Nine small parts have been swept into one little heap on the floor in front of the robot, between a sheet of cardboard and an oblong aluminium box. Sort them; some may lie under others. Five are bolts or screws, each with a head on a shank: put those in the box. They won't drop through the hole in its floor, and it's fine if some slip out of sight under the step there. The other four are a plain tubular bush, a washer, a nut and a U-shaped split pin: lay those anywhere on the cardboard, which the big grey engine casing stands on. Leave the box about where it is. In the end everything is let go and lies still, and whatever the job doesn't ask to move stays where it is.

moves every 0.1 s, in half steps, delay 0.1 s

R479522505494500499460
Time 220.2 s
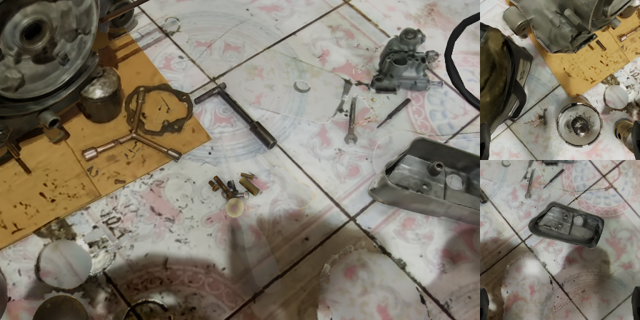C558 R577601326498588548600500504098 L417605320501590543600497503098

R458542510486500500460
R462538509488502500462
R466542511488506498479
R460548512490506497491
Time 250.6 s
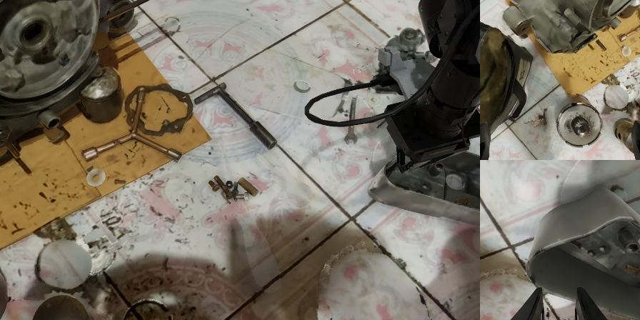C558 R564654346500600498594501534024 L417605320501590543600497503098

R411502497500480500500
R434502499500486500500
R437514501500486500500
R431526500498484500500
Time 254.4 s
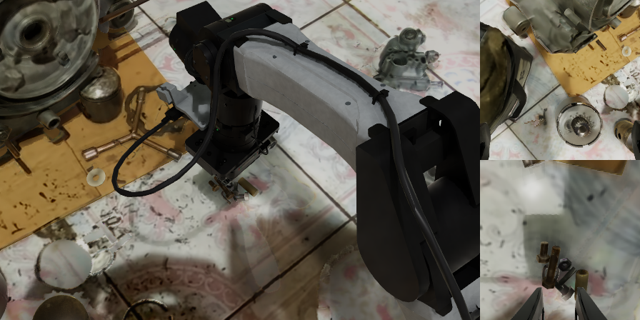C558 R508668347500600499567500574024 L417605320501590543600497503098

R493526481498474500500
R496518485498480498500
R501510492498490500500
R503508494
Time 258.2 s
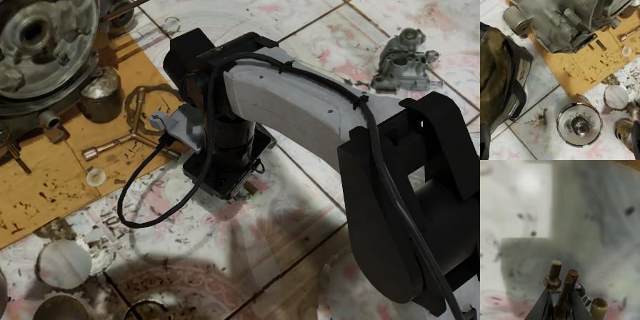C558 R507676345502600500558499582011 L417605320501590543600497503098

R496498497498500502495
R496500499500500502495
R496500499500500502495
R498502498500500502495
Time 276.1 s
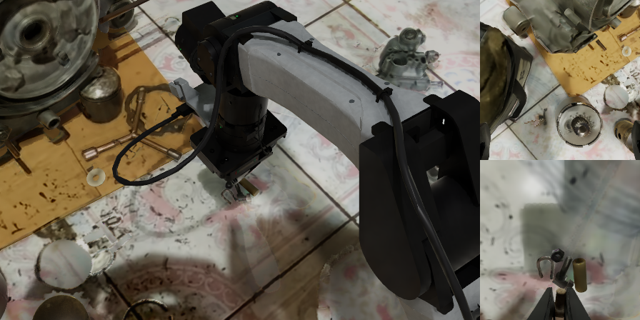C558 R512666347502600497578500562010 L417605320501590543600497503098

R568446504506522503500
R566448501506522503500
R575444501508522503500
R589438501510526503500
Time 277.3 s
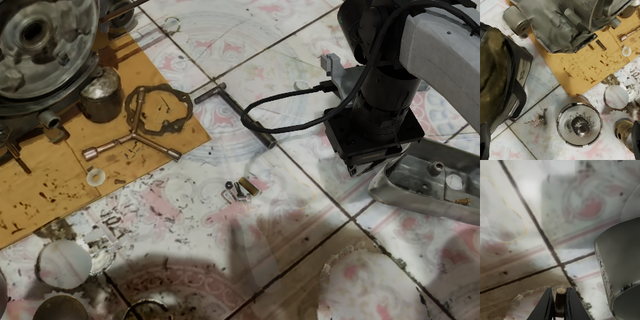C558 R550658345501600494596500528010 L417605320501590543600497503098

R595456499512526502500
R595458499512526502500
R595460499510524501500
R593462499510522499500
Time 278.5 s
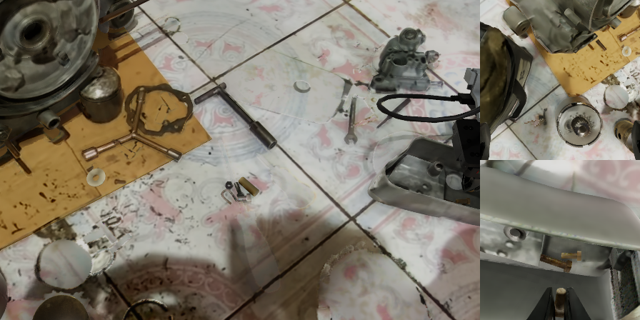C558 R587663344499600497600501500010 L417605320501590543600497503098

R518518499
R516514500
R516512500
R516504500
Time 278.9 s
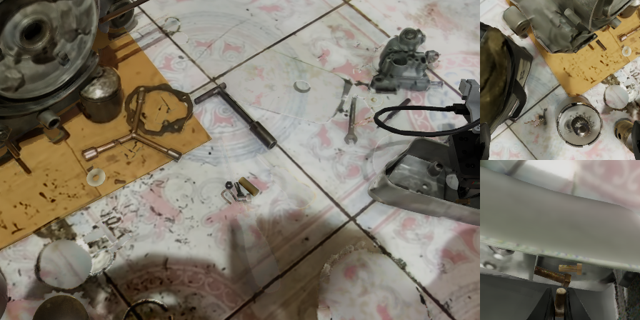C558 R587667343500600498600500501010 L417605320501590543600497503098

R516504502
R515504506
R516506504
R516504504
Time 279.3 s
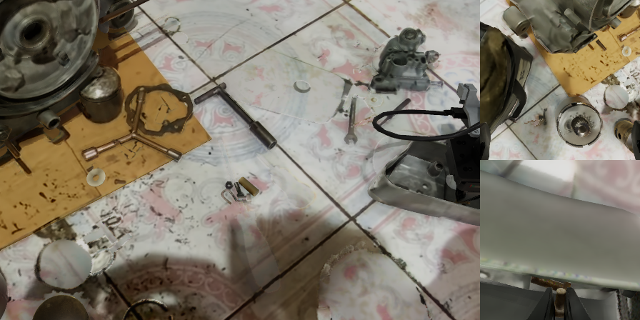C558 R587670344500600498600500501010 L417605320501590543600497503098

R515502506
R515498506502502500514
R516494504502502500509
R515490506
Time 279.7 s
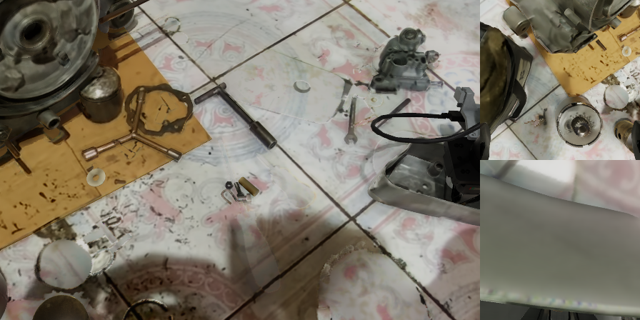C558 R587672344499600497600501501018 L417605320501590543600497503098

R515488506
R515488506
R515488506
R513488508
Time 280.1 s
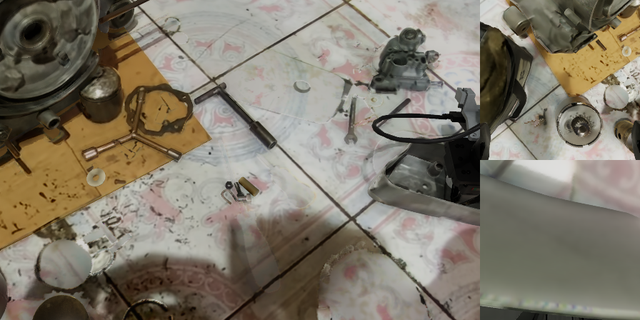C558 R588672344499600497600501501019 L417605320501590543600497503098

R509488507
R509488509
R505490509
R503492507
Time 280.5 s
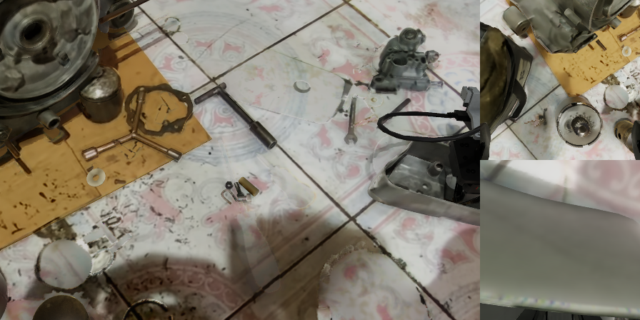C558 R589671344498600498600502500019 L417605320501590543600497503098

R502494502
R502496502
R500496502
R500496502
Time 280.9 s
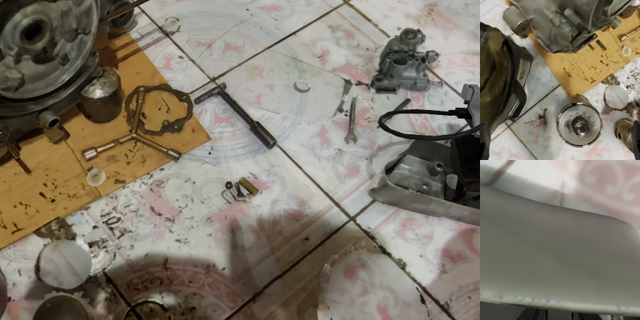C558 R589671345499600498600501501019 L417605320501590543600497503098

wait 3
R501466508504500499500
R502436516508500497500
R479406521510512497500
R455384518510524497500
R429410514510532497527
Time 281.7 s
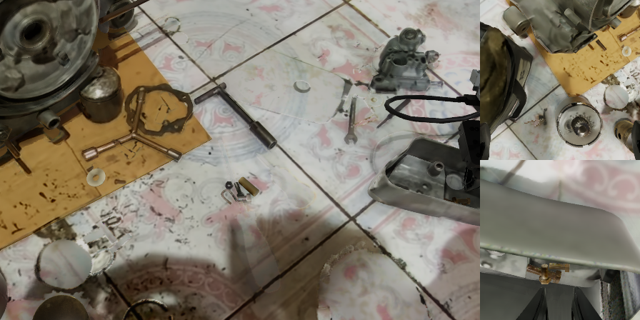C558 R589662345499600497600501498019 L417605320501590543600497503098

R413446514510534499527
R407478503504534503512
R432490498500530502500
R430490498500530502500
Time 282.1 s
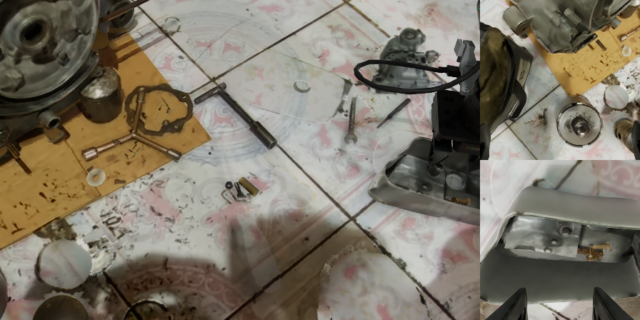C558 R576654347500600500599500486046 L417605320501590543600497503098

R423492499502530502500
R409494501502532500500
R429494500502526500500
R431502500502530500500
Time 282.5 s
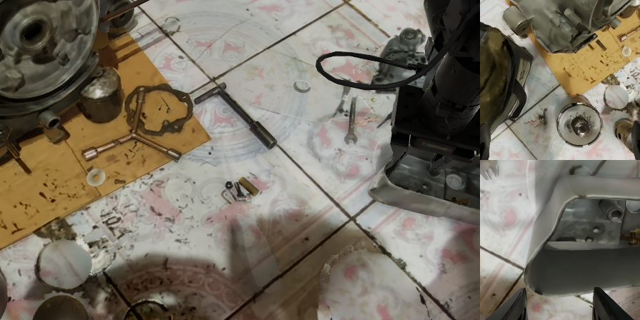C558 R564653347500600499597500475046 L417605320501590543600497503098

R427510500500532502500
R411516497498532502500
R432518498498526502500
R433530501496528499500
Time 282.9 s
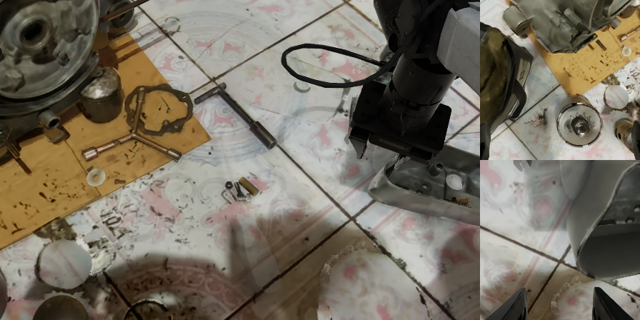C558 R553653346500600500593500464046 L417605320501590543600497503098

R429538504496530499500
R412546506496532499500
R433538503498526500500
R437536503498528500500
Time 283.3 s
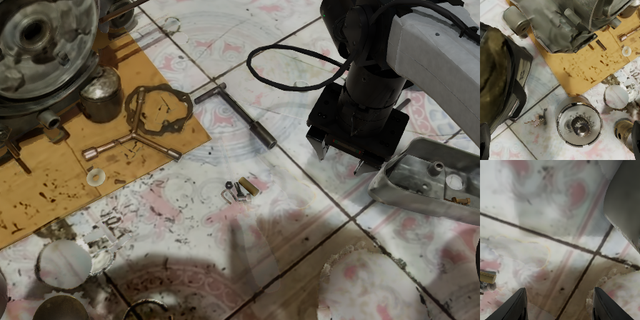C558 R541657347500600499589500454046 L417605320501590543600497503098

R431538502498530500500
R419544503498530500500
R434540499496526499500
R445536500496524499500
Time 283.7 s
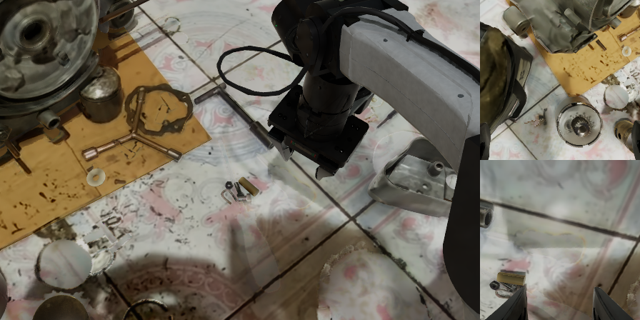C558 R531661347500600500583500444046 L417605320501590543600497503098

R451532503498522500500
R451532501498520500500
R456530498496516499500
R462528497496514499500
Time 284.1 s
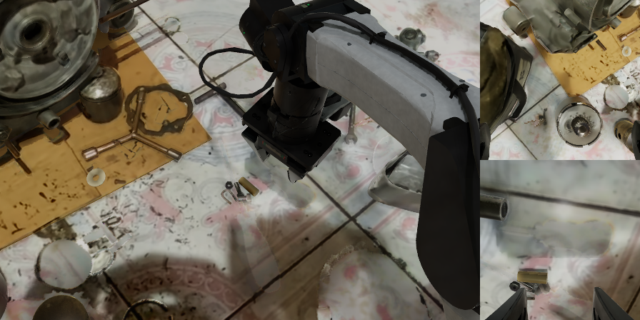C558 R524663348500600500577500436046 L417605320501590543600497503098

R468526497498512500500
R470526496496510499500
R472526496496510499500
R472526496496508499500
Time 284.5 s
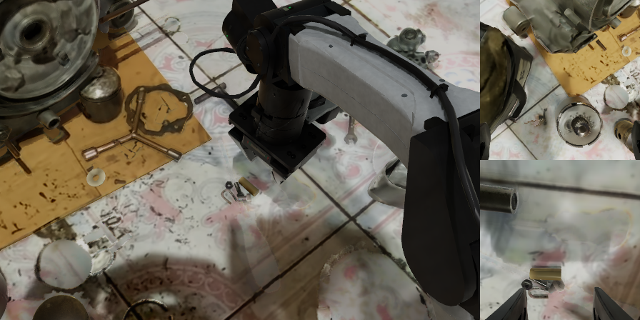C558 R520665348500600500574500433046 L417605320501590543600497503098

R473526494496508499500
R477524495496506499500
R483522493
R487520494
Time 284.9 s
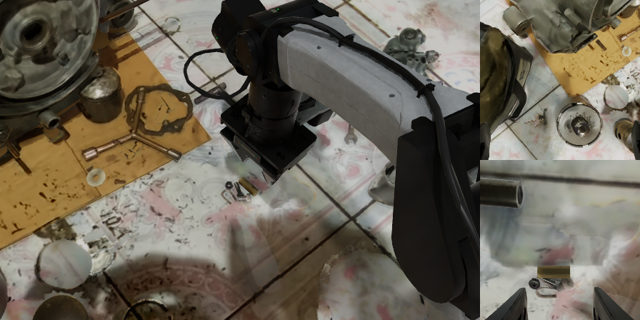C558 R518666349500600500572500430046 L417605320501590543600497503098

R487520494
R487520494
R489520494
R491516493
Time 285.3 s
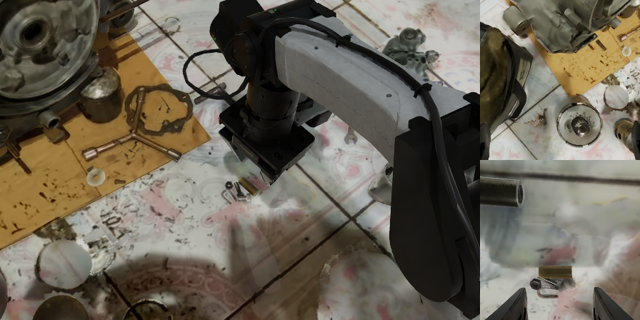C558 R517666348500600499571499430046 L417605320501590543600497503098

R494508497
R496504497
hold
hold
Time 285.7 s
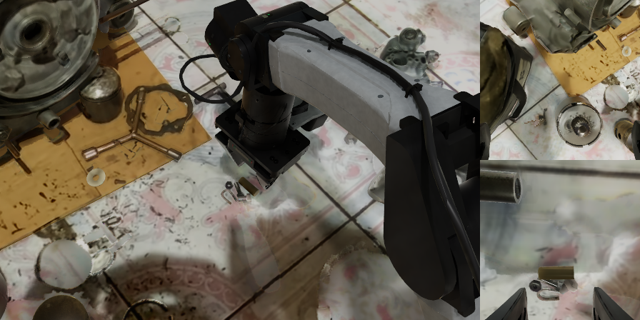C558 R517668348500600499571499429046 L417605320501590543600497503098

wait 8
R499516496
R495528495
R497532492
R501524490
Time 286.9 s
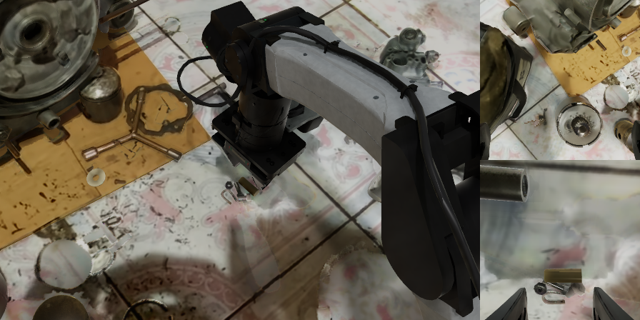C558 R515670348499600500571500430046 L417605320501590543600497503098

R503512492
R503504494
R503504494
R505504495
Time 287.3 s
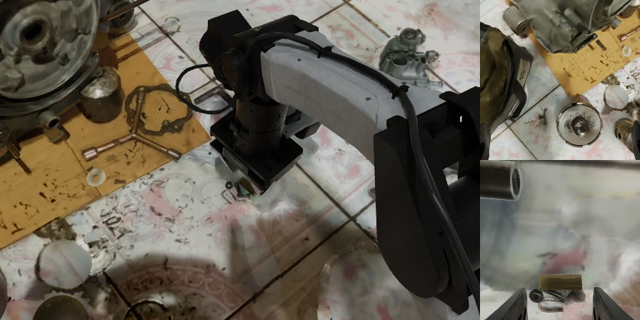C558 R515672348500600499571499430046 L417605320501590543600497503098

R505504495
R503508496
R502512498
R502512498
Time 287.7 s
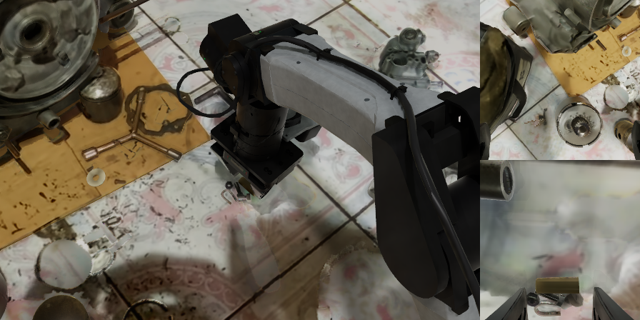C558 R515673347500600498571499430046 L417605320501590543600497503098

R502514498
R502516498
R502516498
R503516496
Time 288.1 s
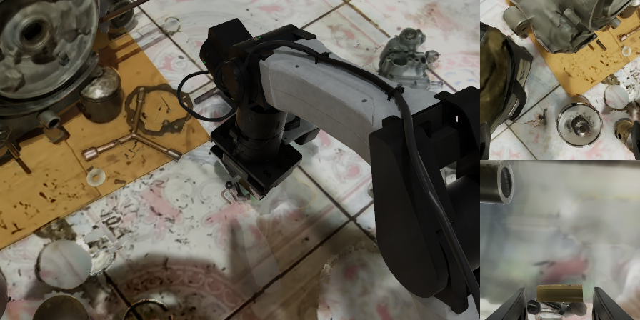C558 R515675347500600499571499430046 L417605320501590543600497503098

R502514498
R502510498
R502508498
R502504498
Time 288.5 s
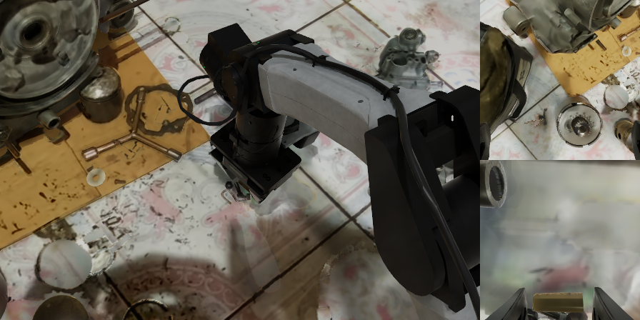C558 R515677347500600499571499430046 L417605320501590543600497503098

R502504498
R502504498
R502504498
R502504498
R502504498
R502504498500502498495
R502504498500502498495
R502504498498502498494
R505504497498502498494
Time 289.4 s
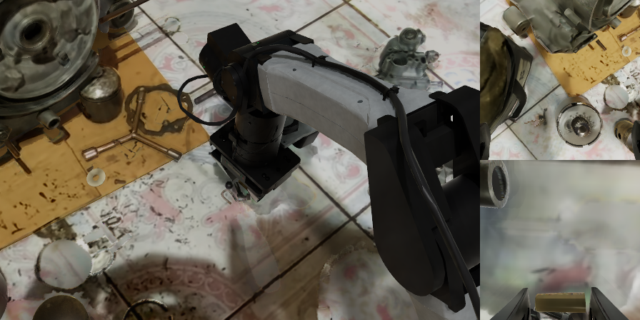C558 R515677348500600499571500429041 L417605320501590543600497503098

R505504497498500498494
R504504499498500498494
R505504497498500498494
R504504499498500498494
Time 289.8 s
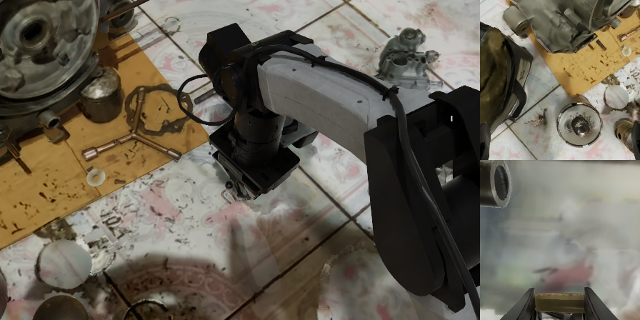C558 R515677348499600499571500429032 L417605320501590543600497503098

R504504499498500498494
R504504499500500498495
R504504499500500498495
R505504497498500498507
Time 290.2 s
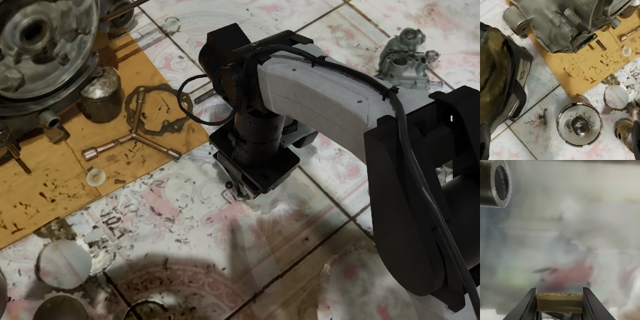C558 R515677348499600499571500429030 L417605320501590543600497503098

R507504497
R505504497
R504504499
R504504499
R504504499
R504504499
R504504499
R496490514506500503500
R486474528513500506500
R480448523511500506500
R475424523511500506500
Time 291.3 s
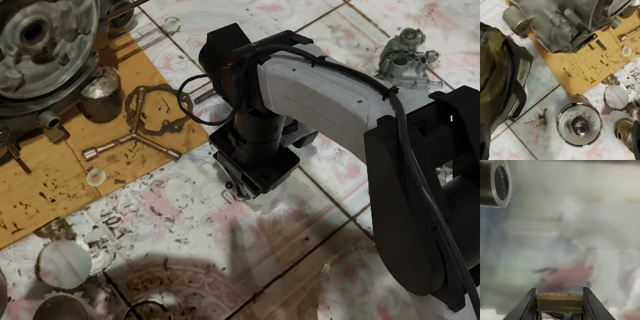C558 R515677348499600499570500429030 L417605320501590543600497503098

R445418516515490508500
R422426511518482513500
R421436503516478512500
R417448500516476512500
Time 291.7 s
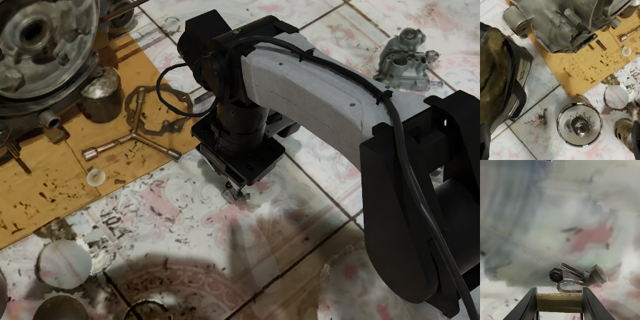C558 R508670347498600502574502433030 L417605320501590543600497503098

R415458502518474513500
R417466502516476512500
R411472503516474514500
R408474505516472514500
